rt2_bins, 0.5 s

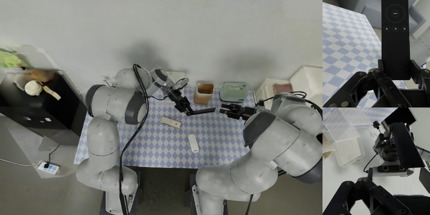R 397 -293 269, 32 92 -22, -74 38 56, 75. L 393 -128 204, -63 -69 -36, -75 41 52, 46. Camera -93 23 1136, 48 2 -88, 5 -100 1

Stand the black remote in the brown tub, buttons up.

0 128 128 128 129 128 127 36 130 124 129 129 134 136 238
